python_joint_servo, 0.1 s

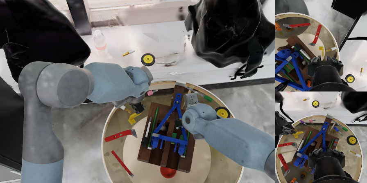R joints -121 -74 73 98 151 -30 29, 500 -22 160, 21 12 -97, 52 -86 1, 12. L joints -66 -77 132 -91 40 -38 -3, 490 176 128, 2 -1 -100, 54 84 1, 26. Camera 129 17 1232, 37 15 -92, 39 -92 0
right.servo_j([-2.111, -1.295, 1.282, 1.710, 2.629, -0.523, 0.501])
right.gripper.move(0.012)
left.servo_j([-1.157, -1.348, 2.307, -1.596, 0.701, -0.656, -0.046])
left.gripper.move(0.026)

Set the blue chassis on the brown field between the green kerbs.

right.servo_j([-2.111, -1.289, 1.281, 1.730, 2.629, -0.509, 0.507])
right.gripper.move(0.000)
left.gripper.move(0.025)
